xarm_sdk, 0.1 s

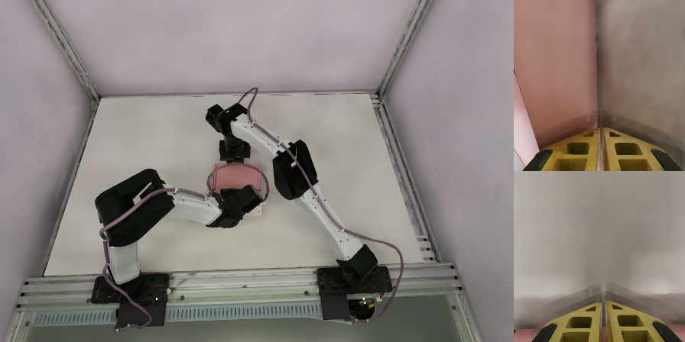R 409 19 18, 6 -2 -100, -5 -100 2, 0. L 273 32 12, 68 0 -73, -73 5 -68, 0. Camera -179 -23 900, 53 -3 -85, -4 -100 1
right.set_servo_cartesian([409.3, 18.8, 17.6, 179.1, -3.6, -3.0])
right.set_gripper_position(0)
left.set_servo_cartesian([273.0, 32.3, 12.3, -137.1, 1.8, -92.3])
left.set_gripper_position(0)

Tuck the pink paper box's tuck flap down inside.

right.set_servo_cartesian([408.1, 19.2, 33.1, 179.4, -4.4, -1.8])
left.set_servo_cartesian([280.8, 25.0, 21.8, -135.6, 0.5, -91.6])
